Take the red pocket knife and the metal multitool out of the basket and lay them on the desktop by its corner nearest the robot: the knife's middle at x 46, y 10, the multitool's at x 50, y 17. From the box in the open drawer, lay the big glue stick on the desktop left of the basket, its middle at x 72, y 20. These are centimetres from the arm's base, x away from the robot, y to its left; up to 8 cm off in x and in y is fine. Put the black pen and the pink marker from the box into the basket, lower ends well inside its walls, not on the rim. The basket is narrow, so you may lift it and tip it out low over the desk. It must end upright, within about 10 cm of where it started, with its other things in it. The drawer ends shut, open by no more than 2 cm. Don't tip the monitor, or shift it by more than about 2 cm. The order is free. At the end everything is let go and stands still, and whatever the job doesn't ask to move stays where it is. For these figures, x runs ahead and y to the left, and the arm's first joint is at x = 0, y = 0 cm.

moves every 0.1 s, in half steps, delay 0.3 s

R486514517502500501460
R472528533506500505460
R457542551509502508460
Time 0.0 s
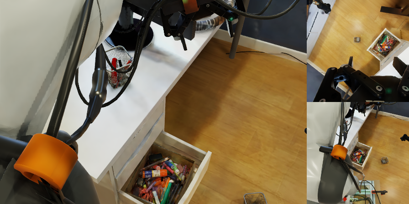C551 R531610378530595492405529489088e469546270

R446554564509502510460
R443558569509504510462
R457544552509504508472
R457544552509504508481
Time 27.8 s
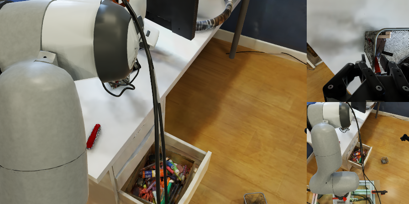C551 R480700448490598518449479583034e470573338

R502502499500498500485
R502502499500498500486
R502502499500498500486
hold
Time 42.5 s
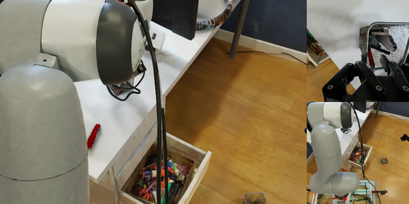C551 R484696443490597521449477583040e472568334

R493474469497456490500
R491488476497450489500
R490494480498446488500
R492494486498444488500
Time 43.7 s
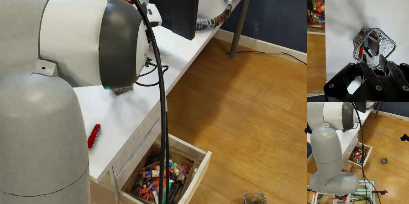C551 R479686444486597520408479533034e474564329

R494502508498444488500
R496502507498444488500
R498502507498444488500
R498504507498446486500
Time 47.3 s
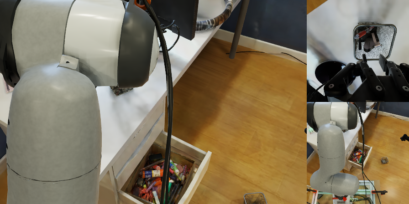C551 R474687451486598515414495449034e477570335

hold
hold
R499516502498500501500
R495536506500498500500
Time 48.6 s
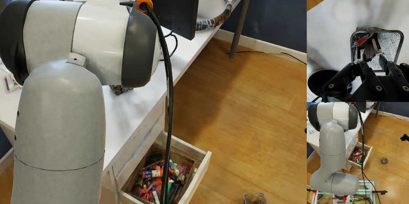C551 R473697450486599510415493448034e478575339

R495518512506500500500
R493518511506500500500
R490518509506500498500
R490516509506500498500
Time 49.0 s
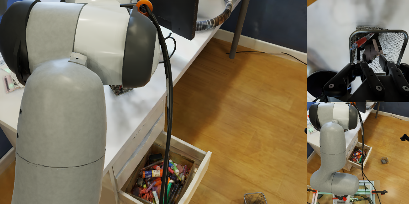C551 R472700451486599510415494448034e478576340

R492512509506500498500
R496510507506502498500
R500510506506502498500
R500510506506502498500
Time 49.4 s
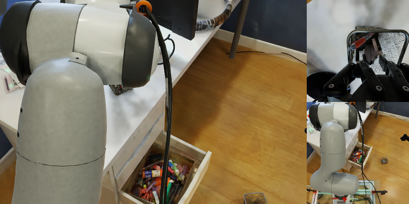C551 R471701451486599510415494448034e478577341

R500510506506500498500
R500510506506500498500
R500510506
R500510506
R500510506
R501508504
R502506499
R504502499
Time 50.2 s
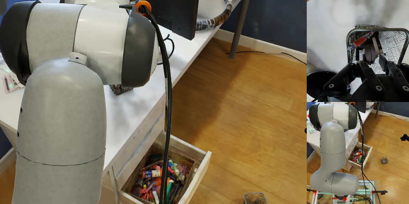C551 R470702451486598511415494448034e477577341

R504498499
R504498499
R504498499
R504498499
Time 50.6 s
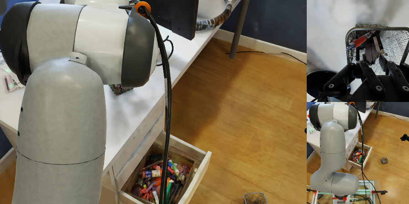C551 R470703452487598513415495448034e477578342

R503498497
R503498497
R503498497
R503498497
R503498497
R503498497
R501498498
R501498498
R501498496
R501498496
R499498496500500500466
R499498496500500500466
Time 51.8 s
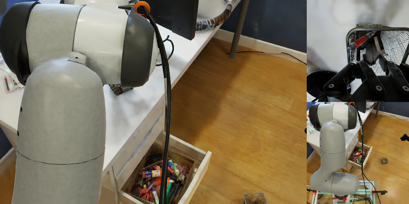C551 R470703452487598513415496448034e477578342

R499498496500500500470
R499498496498500501474
R499498496498500501474
R499498496498500501474
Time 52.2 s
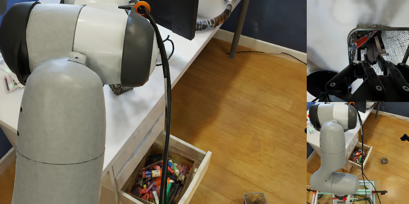C551 R471703452487598513415496448027e477578342

R499498496
R499498496
R499498496
R499498496
R499498496
R499498496
R499498496
R499498496
R498474494
R500452494
R502426493
R503406495
R501392496496498495490
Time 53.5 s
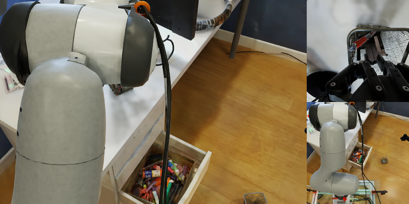C551 R471703452487598513415496448026e477577341

R499386496491494490490
R498376499484488480490
R495370506477484471490
R479394498473482466490
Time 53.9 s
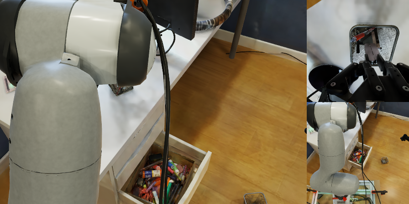C551 R471691450488599510416496447025e476572337

R464420490473480464490
R449470478475482466490
R443508469476484470490
R442532467479484473490
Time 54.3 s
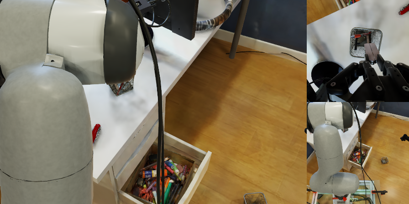C551 R470673447502600496420499439024e472569334

R444544465480486475490
R444548465480486475490
R441546463482486476490
R457532482489490483490
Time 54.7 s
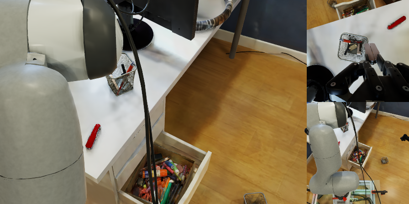C551 R462670439516597485426502433024e465570335

R455532482489488483490
R455532476486488481490
R447538468483486478490
R453532483489490483490
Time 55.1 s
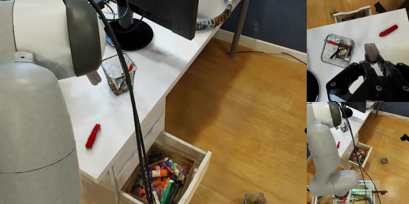C551 R453677430530592476432503427024e458573337

R449538482486488481490
R448542480484486480490
R450544479484486480490
R446558479484488480490
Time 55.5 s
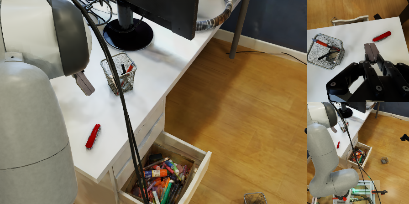C551 R447680423540587470436503423024e454575338

R444568479486488481490
R446572479487490483490
R454584485487490485490
R459590489487490485490
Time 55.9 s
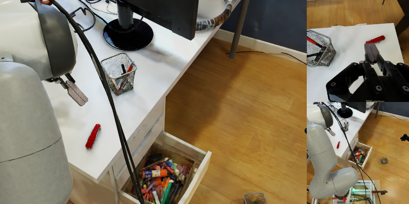C551 R440686416552578465442502418024e447581341

R465594496490492486490
R472574504493494490490
R475568507493494492490
R478560511494496493490
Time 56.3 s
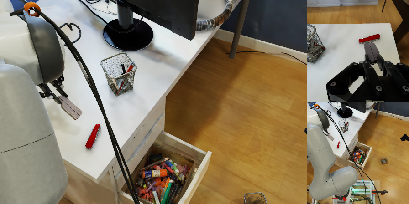C551 R434697410560570463447500415024e440589344

R480554510496496495490
R483550513
R486546515
R486540515
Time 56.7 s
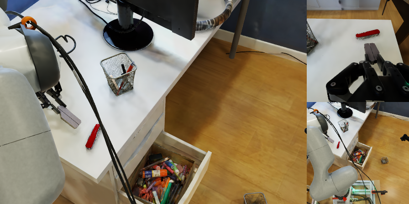C551 R432706409565566461449499414024e436598347

R488532514
R488532514
R486538515
R486544515
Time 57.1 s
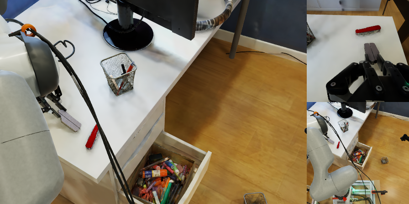C551 R431710409566564461450499414024e435602348

R486548515
R488546514
R488542514
R489540514
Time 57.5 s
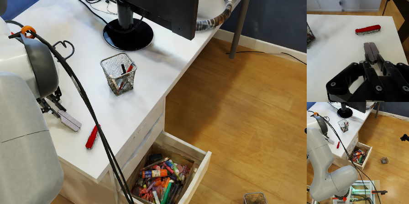C551 R431711409566564461450499414024e434604348

R489536514
R491536513
R491536513501498504523
R491536513501498504523
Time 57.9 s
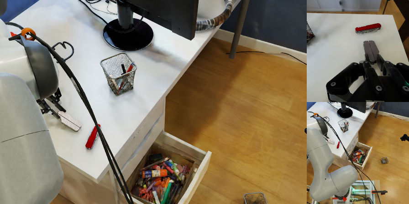C551 R431712409566564461450499414024e434605348

R491534511501498504523
R489532512501498504514
R489528514503498503505
R488526514
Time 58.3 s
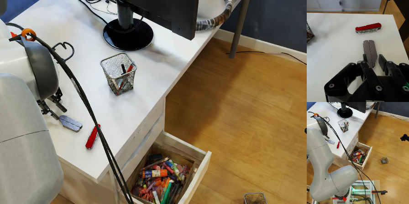C551 R431713409566564461450499414032e434605348

R488526514
R488526514
R488526514
R489526512
R489528512
R489528512
R489528512
R489526512
R489526512
R489526512
R489522512
R489520512
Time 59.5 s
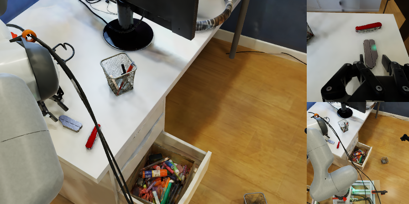C551 R431714409567563461450499414046e434606349

R489520512
R489520512
R489520512
R490520509
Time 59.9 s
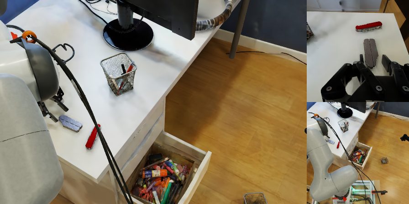C551 R431714409567563461450499414046e434607349

R490520509
R490520509
R490518509
R490518509
R490518509
R490518509
R490518509
R490518509
R493514506
R495510504
R497504503
R497502503
R497502503
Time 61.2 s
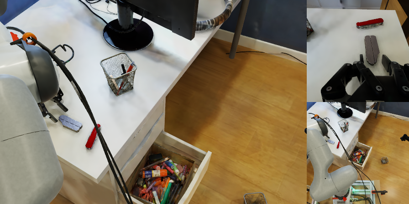C551 R430716410566564462450500413046e433608349

R496502501
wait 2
R496478501
R495452504
R503410503498500501474
R516370497498500501474
R545378489500500508478
R573402478505500517488
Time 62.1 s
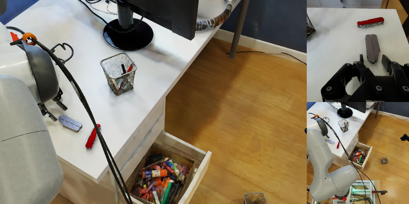C551 R429716411566565462450500413046e433608349

R600432466507500525500
R585462462504500522500
R586478451504498522500
R581488449505498524500
